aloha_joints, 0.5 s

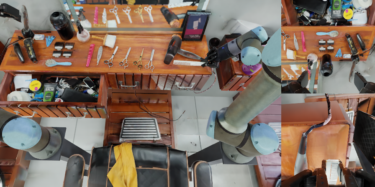R joints 69 -79 128 -129 -58 -109, 467 -352 56, 5 56 -83, -100 8 0, 25. L joints 72 -126 112 -104 -82 -15, 382 521 423, 48 -1 -88, 1 100 0, 88. Camera -162 24 925, 44 -1 -90, 2 -100 2
[1.249, -2.193, 1.957, -1.823, -1.437, -0.264, 1.00, 1.205, -1.376, 2.235, -2.255, -1.004, -1.898, 0.28]

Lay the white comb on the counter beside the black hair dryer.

[1.249, -2.193, 1.957, -1.823, -1.437, -0.264, 1.00, 1.209, -1.307, 2.260, -2.351, -1.003, -1.894, 0.05]
